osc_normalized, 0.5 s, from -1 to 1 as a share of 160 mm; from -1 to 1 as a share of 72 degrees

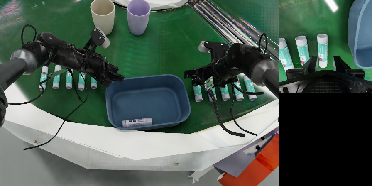R 393 -243 62, 24 17 -96, 0 99 17, 31. L 410 21 91, 7 -78 -62, 86 36 -36, 30. Camera 3 2 730, 47 -7 -88, -3 -100 6

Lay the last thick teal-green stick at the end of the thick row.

[0.194, 0.011, 0.262, -0.002, -0.005, -0.002, 0.29, 0.124, -0.013, 0.264, 0.003, 0.000, -0.003, 0.28]
